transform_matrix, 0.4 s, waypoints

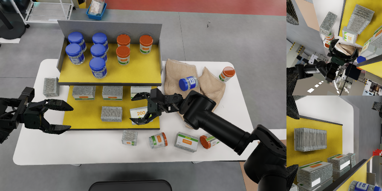R 455 17 87, 7 87 -49, 100 -8 1, 92. L 356 203 237, 0 -95 -31, 41 -29 87, 95. Camera 149 -2 866, 44 -6 -89, -2 -100 6
right matrix: 0.034 0.997 0.072 0.455 0.491 -0.079 0.867 0.017 0.870 0.006 -0.492 0.087; gripper: 0.092
left matrix: 0.912 0.409 -0.003 0.356 0.126 -0.287 -0.950 0.203 -0.390 0.866 -0.313 0.237; gripper: 0.095

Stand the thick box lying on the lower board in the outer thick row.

right matrix: 0.014 0.999 0.030 0.451 0.499 -0.033 0.866 0.011 0.867 0.003 -0.499 0.076; gripper: 0.093
left matrix: 0.912 0.409 -0.003 0.356 0.125 -0.286 -0.950 0.203 -0.390 0.866 -0.312 0.237
